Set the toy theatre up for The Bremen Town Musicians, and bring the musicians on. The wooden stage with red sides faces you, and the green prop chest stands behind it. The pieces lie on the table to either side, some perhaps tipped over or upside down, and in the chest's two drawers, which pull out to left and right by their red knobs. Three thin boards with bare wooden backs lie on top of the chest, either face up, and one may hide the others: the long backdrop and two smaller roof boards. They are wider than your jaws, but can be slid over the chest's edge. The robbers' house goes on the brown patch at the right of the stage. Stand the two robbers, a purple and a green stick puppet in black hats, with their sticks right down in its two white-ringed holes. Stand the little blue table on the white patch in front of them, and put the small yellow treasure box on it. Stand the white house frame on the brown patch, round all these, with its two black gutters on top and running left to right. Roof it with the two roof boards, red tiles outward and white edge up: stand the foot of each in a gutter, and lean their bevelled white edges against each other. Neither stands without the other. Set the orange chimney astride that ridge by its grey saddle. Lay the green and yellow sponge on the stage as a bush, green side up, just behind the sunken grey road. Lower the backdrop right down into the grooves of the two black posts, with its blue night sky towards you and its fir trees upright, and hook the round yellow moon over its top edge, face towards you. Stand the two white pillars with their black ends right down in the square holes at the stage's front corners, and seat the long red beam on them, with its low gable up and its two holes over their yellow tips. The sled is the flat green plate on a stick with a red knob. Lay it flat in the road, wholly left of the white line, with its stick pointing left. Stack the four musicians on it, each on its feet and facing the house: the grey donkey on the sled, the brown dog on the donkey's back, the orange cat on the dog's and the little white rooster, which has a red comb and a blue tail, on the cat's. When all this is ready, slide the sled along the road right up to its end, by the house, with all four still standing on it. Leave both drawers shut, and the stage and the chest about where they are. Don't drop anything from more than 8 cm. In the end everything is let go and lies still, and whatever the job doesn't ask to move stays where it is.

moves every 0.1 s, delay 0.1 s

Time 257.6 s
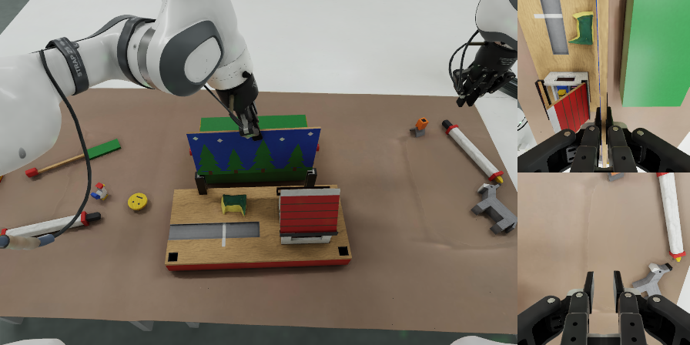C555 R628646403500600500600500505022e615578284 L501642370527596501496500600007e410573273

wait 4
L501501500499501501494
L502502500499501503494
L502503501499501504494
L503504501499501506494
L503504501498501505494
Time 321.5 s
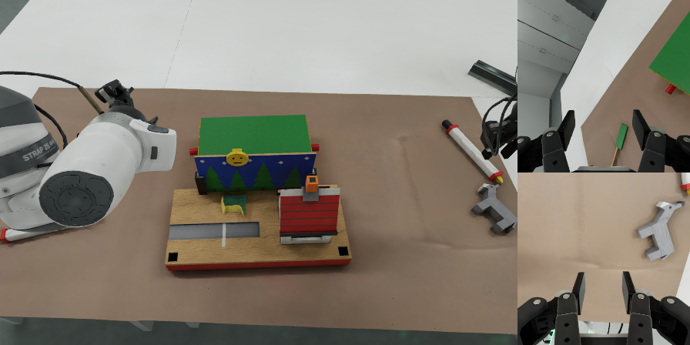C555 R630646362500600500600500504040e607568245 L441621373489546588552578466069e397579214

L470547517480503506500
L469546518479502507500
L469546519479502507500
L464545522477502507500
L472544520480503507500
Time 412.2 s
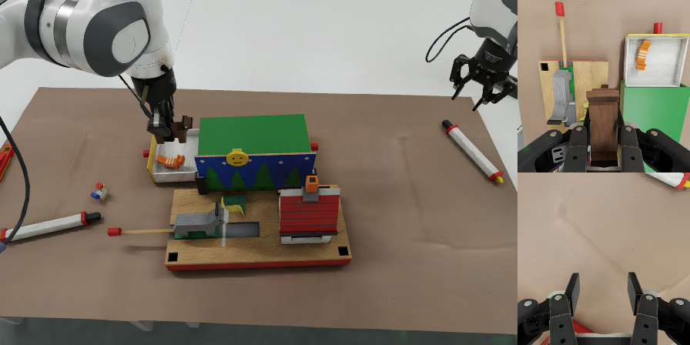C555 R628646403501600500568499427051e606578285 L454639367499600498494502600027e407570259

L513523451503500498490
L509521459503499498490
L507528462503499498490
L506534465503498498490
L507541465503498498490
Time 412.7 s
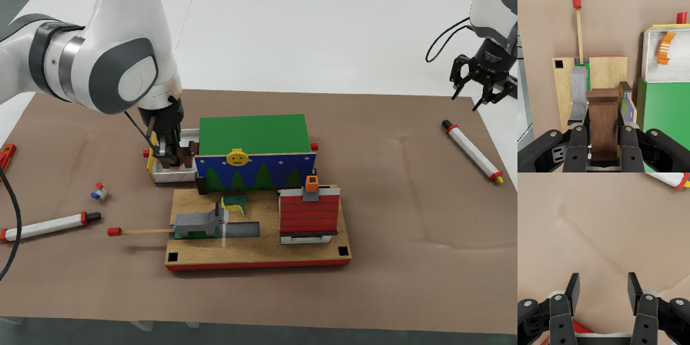C555 R628646403501600500568499427051e606578285 L458645354499600497497503600027e408570248

L506536470503498498490
L505538471503498498490
L504537472503498498490
L503538474503498498490
L502536475503497498490
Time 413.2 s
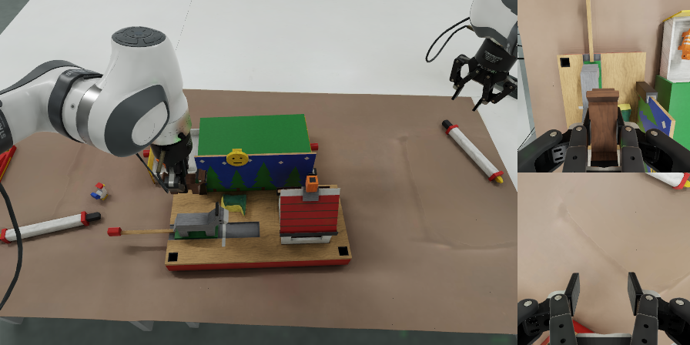C555 R628646403501600500568499427051e606578285 L461658346499600497499503600027e408570242

L500526481504497498490
L498522485504496498490
L497519488504496498490
L497518490504496498490
L498517490503496498490
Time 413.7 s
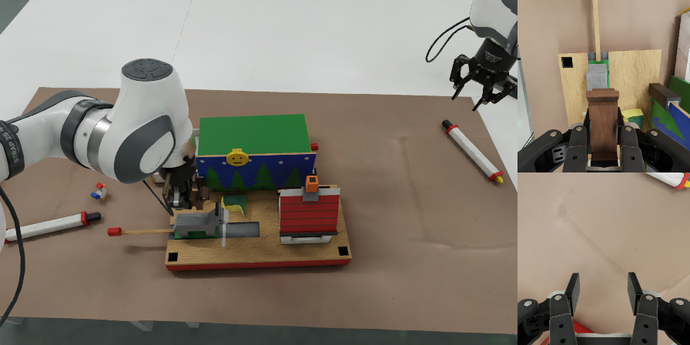C555 R628646403501600500568499427051e606578285 L462666342499600497500503600027e408571240

L498516490503496498490
L499514491503496498490
L499514492503496498490
L499514492503496498490
L499513492503496498490
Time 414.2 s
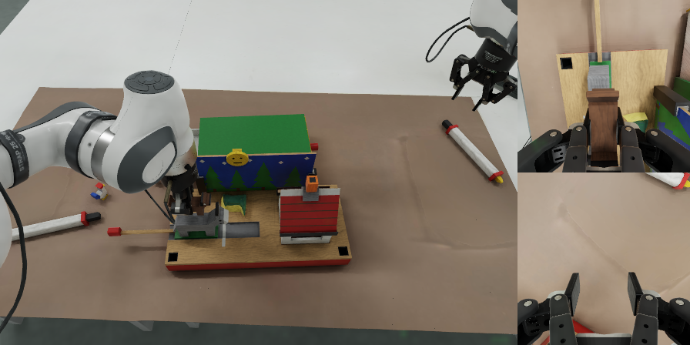C555 R628646403501600500568499427051e606578285 L462670341499600497500503600027e408571240

L499511493503496498490
L499508493503497498490
L499506494503497498490
L499505494503496498490
L498505494502496498490
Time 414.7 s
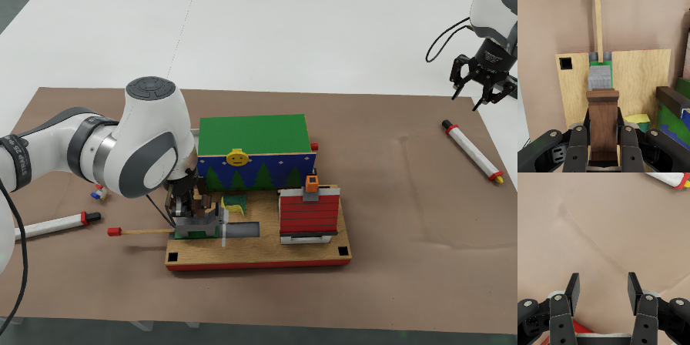C555 R628646403501600500568499427051e606578285 L462672340499600498500502600027e408571240

L498505494502496498490
L497504494502497499490
L496502496502498500490
L497500497
L498498499
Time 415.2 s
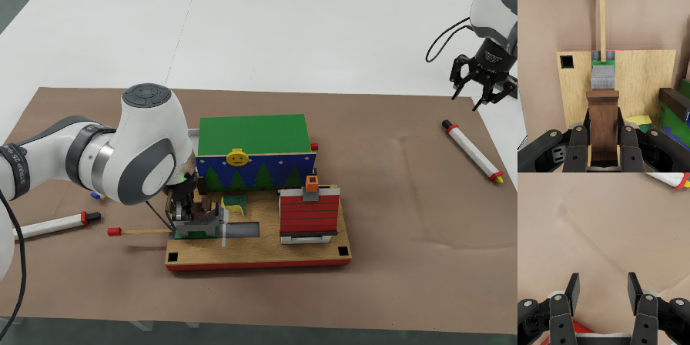C555 R628646403501600500568499427051e606578285 L462674339501600499497501600027e408571238

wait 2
L500501502
L500501502
L500501502
L500501502
L500501502
L501501502
L501501501
L502501501
L502501501
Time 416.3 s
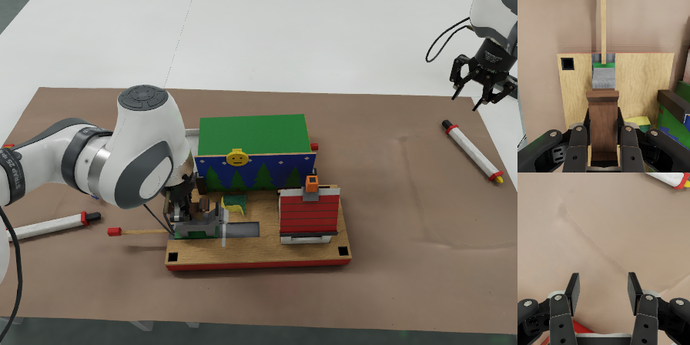C555 R628646403501600500568499427051e606578285 L461673339500600500496500600027e408571236

L501504501499501501490
L500506501
L500508502
L500509502
L500509503
L500507503
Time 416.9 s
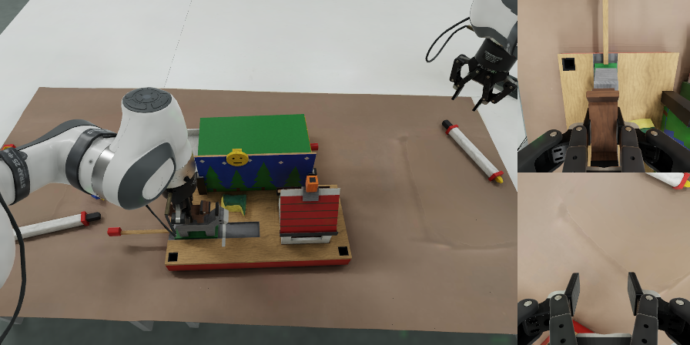C555 R628646403501600500568499427051e606578285 L462675338500600499497501600027e409571238

L499505503
L498504503
L498502503
L498502502
L497502501
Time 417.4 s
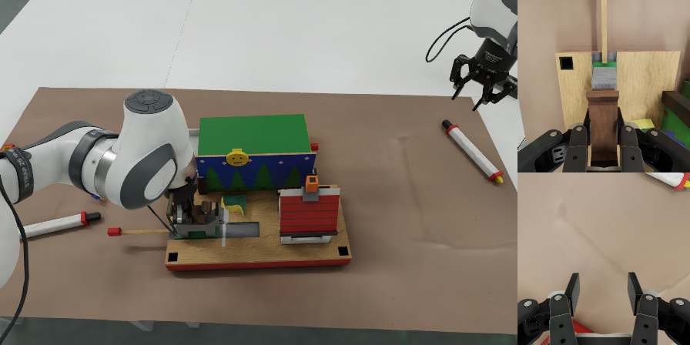C555 R628646403501600500568499427051e606578285 L462676339500600499497501600027e409571239

L497501500
L498501500
hold
hold
hold
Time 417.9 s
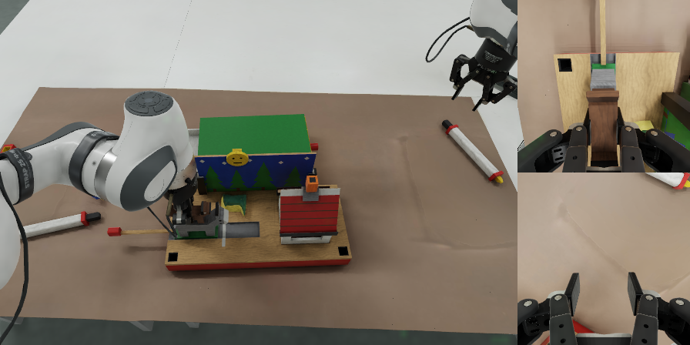C555 R628646403501600500568499427051e606578285 L461677339500600499497501600027e409571239

hold
L500499500500500501521
L500499500500500501521
L500499500500500501521
L501499500500500500513
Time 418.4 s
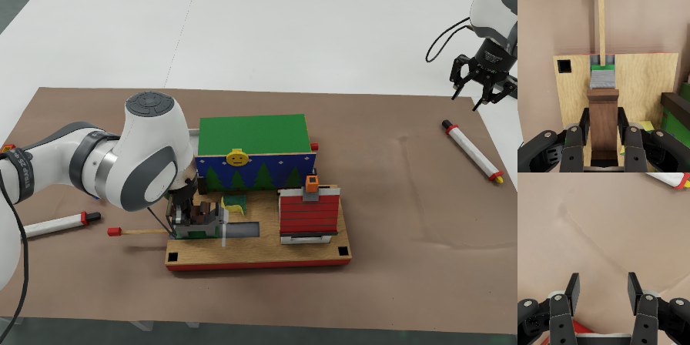C555 R628646403501600500568499427051e606578285 L461677339499600500498500600041e409571239

hold
hold
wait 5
L501493500
L501486499500499499500
L500470499
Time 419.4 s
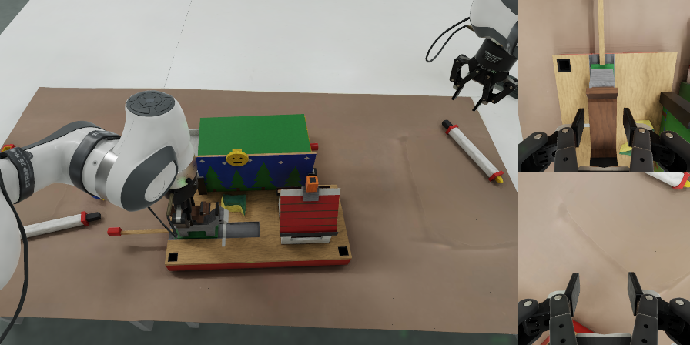C555 R628646403501600500568499427051e606578285 L462676340499600500498500600048e409571239

L498456497
L497444496
L496437495
L489453508500501500500
L482471521
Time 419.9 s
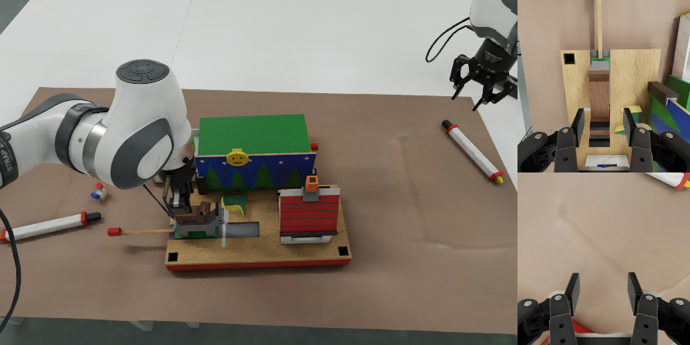C555 R628646403501600500568499427051e606578285 L463661341500600500497500600048e408571237

L475489533499503500500
L479499527497504500500
L481503531496505500500
L483504536496505499500
L481503543497505499500
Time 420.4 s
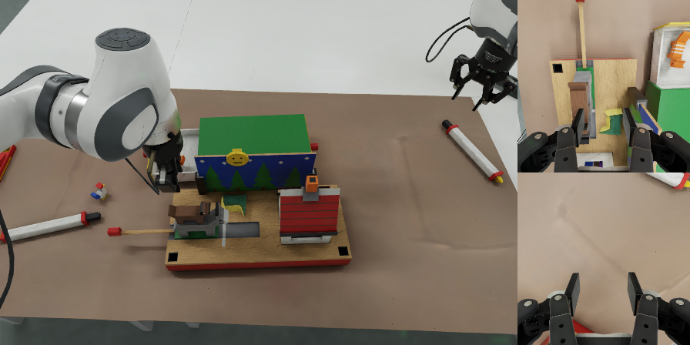C555 R628646403501600500568499427051e606578285 L456656350499600502497498600048e408571240

L486502535497505499500
L485502537498505499500
L485502539498505499500
L482501544499506499500
L486501536499505499500
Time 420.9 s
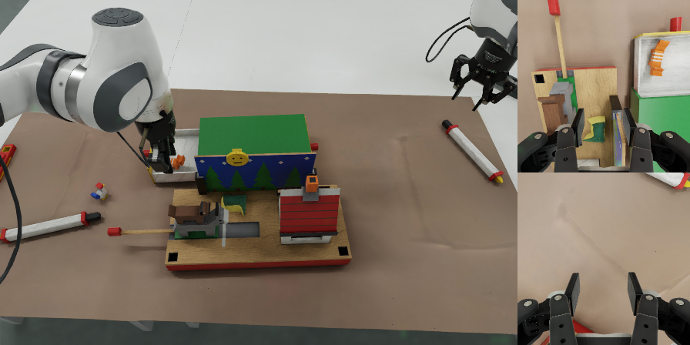C555 R628646403501600500568499427051e606578285 L450656363499600501500499600048e408570252

L485509536498505498500
L485517537498505499500
L483522540499506499500
L484530540499506499500
L486536537499506498500
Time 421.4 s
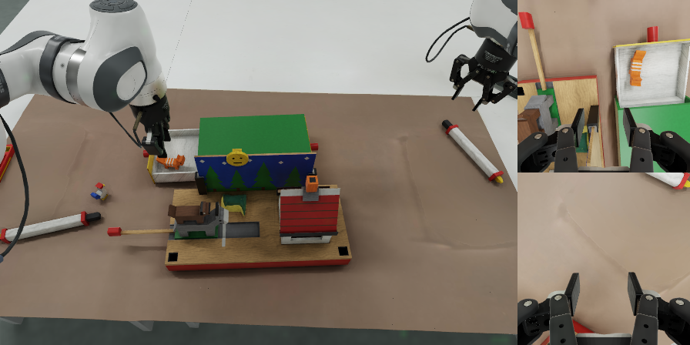C555 R628646403501600500568499427051e606578285 L444659376499600501503499600048e406571263

L487541534499506498500
L491531525499505499500
L491532523499505499500
L490532523499505499500
L489534524500505499500
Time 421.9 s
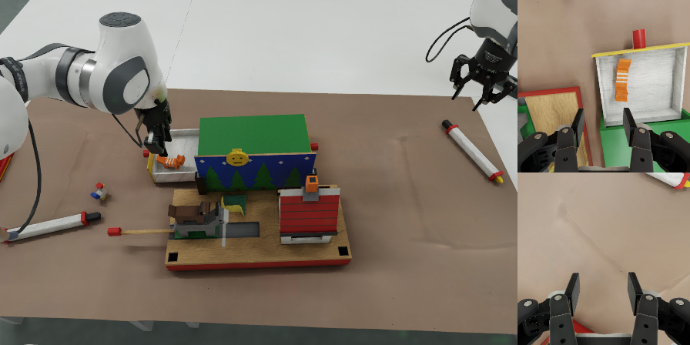C555 R628646403501600500568499427051e606578285 L441672386499600500506500600048e405573276

L490530521499505499500
L492530517499504499500
L494527514499504499500
L495524511500504499500
L495521509500504500500
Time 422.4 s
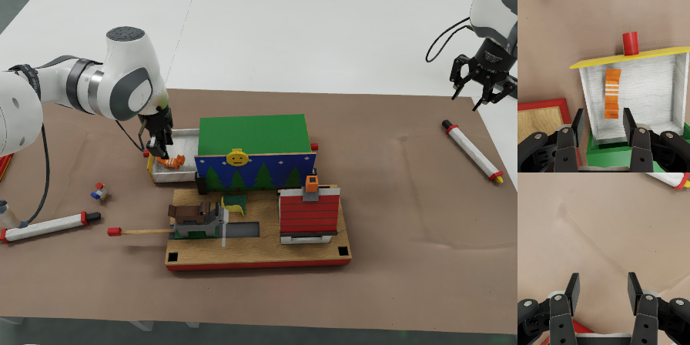C555 R628646403501600500568499427051e606578285 L439682391500600500508500600048e403576284

L495518508500503500500
L495515506500503500500
L495514506
L495513505
L496514505
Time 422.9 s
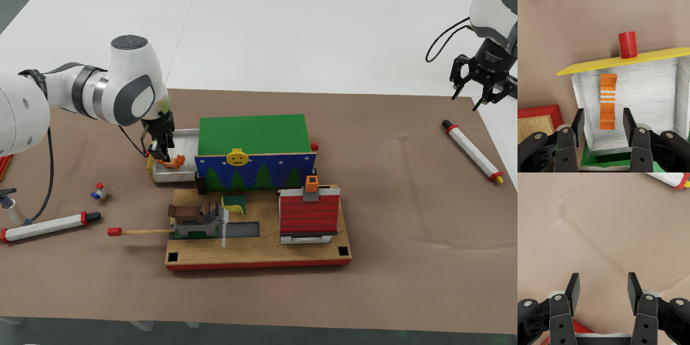C555 R628646403501600500568499427051e606578285 L438688393499600500509500600048e403577287

L496514505
L496511504
L496509503
L497506503
L497504502
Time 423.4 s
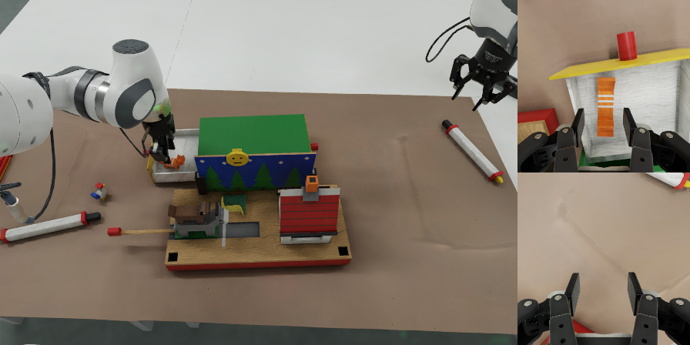C555 R628646403501600500568499427051e606578285 L438690394500600500510500600048e403578289

L497504502
L497504502
L497504502
L498504501
L499503501
L501501500
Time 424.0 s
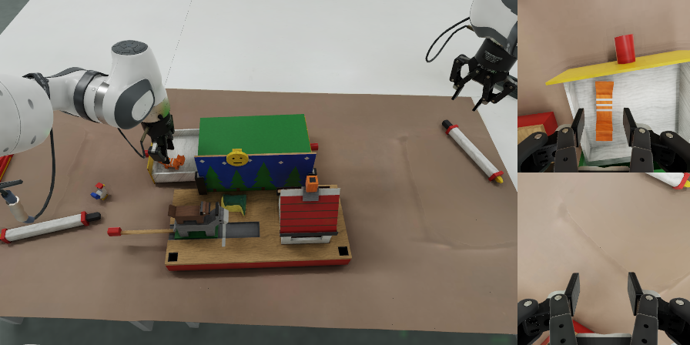C555 R628646403501600500568499427051e606578285 L437691394500600500511500599048e402578289

hold
hold
L501498500
hold
hold
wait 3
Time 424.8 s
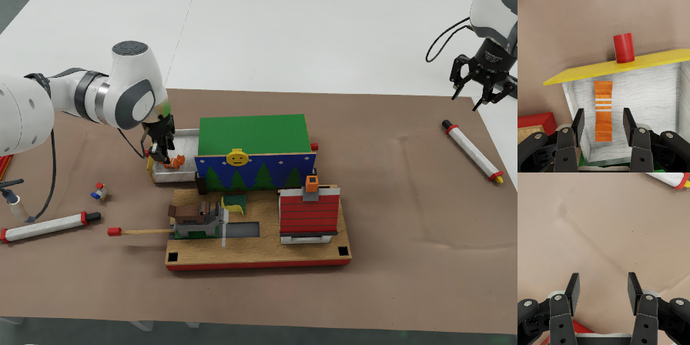C555 R628646403501600500568499427051e606578285 L437692395500600500512500599048e402579290

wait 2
L499507499
L499514499
L499519499500501500500
L500518499
L501518499
L501516499
L500515499
L500515498
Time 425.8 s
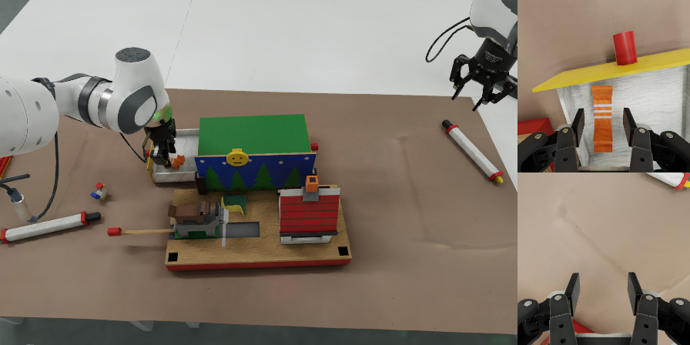C555 R628646403501600500568499427051e606578285 L437696395500600500513500599048e402580292

L500515498
L500515498
L500513498
L500510499
L500507499
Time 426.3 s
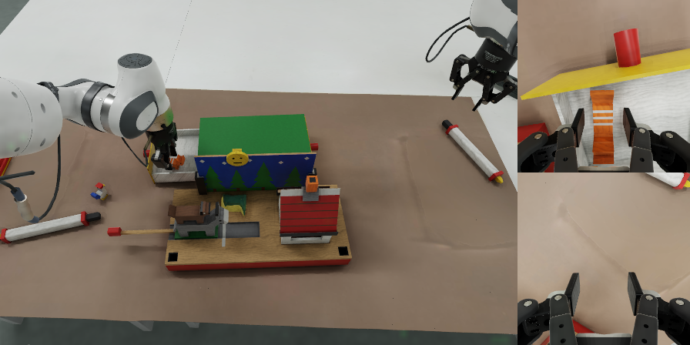C555 R628646403501600500568499427051e606578285 L437700395500600500513500599048e402580293

L500505499
L500505499
L500505499
L500504498
L500503498
L500502499
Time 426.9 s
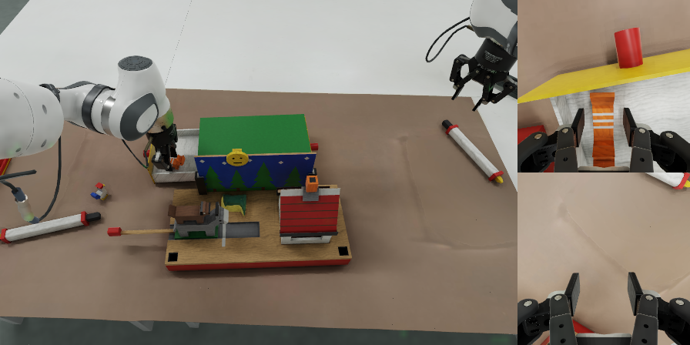C555 R628646403501600500568499427051e606578285 L437701394500600500513500599048e402581294

hold
hold
hold
L500499500500500500460
L500499500500500500460
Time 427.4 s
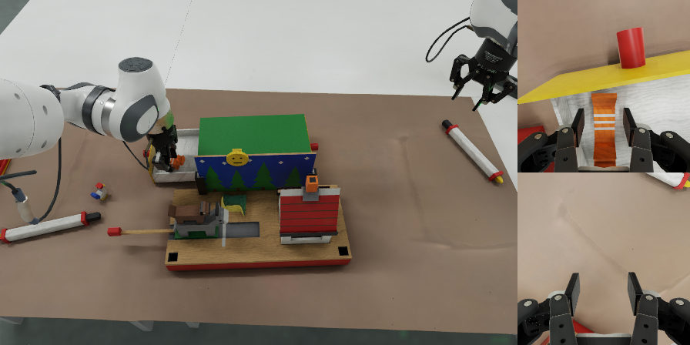C555 R628646403501600500568499427051e606578285 L437701394500600500512500599047e402581294

L500499500500500500460
L500499500500500500470
L500499500500500500478
L500500500500500500478
L500500500500500500478
